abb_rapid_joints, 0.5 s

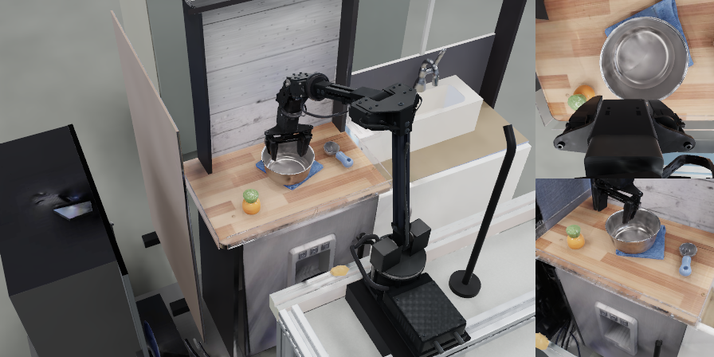R joints 9 11 13 11 64 7, 318 66 103, -5 12 -99, -8 -99 -12, 52. Camera -556 498 985, 65 -29 -70, -41 -91 -1
MoveAbsJ [9.1,10.8,12.6,11.5,64.4,7.4], vmax, fine, tool0;
g_MoveTo 52.0;

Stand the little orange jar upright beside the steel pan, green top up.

MoveAbsJ [19.8,11.4,15.2,7.3,58.9,31.0], vmax, fine, tool0;
